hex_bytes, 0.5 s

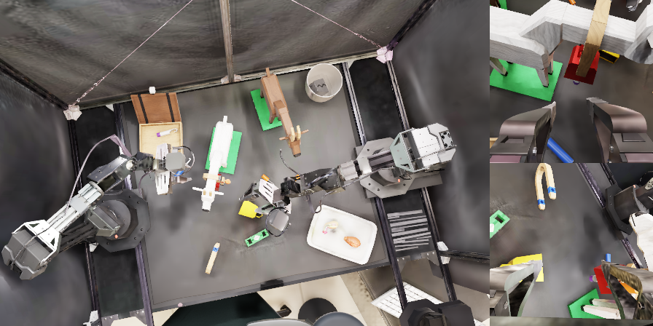R 24 1188 53, -73 63 -25, -67 -61 42, 70. L -172 1174 152, 62 78 -4, 6 -9 -99, 33. Camera 1346, 1 99 15, 100 -1 0

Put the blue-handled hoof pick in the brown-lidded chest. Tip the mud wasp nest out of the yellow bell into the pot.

7D575E8A0AA07E848201762178A8E999E6324E686C
